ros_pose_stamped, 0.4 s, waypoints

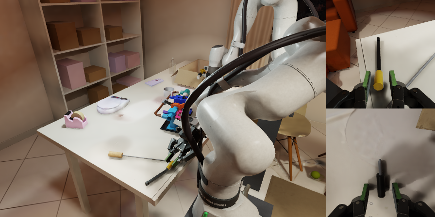R 356 -380 16, 1 0 -100, 23 -97 0, 41. L 232 373 34, 20 87 -46, 96 -26 -7, 32. Camera -104 936 642, 49 -73 -48, -83 -55 -1
right_pose: {position: {x: 0.3561, y: -0.3797, z: 0.0164}, orientation: {x: 0.993, y: 0.115, z: 0.003, w: 0.000}}
right_gripper: {position: 0.0408}
left_pose: {position: {x: 0.2323, y: 0.3726, z: 0.0340}, orientation: {x: -0.688, y: -0.507, z: -0.393, w: 0.339}}
left_gripper: {position: 0.0320}

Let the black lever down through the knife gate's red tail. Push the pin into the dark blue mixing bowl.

right_pose: {position: {x: 0.3564, y: -0.3794, z: 0.0143}, orientation: {x: 0.993, y: 0.115, z: 0.002, w: 0.000}}
right_gripper: {position: 0.0401}
left_pose: {position: {x: 0.2327, y: 0.3819, z: 0.0229}, orientation: {x: -0.687, y: -0.512, z: -0.389, w: 0.339}}
left_gripper: {position: 0.0327}
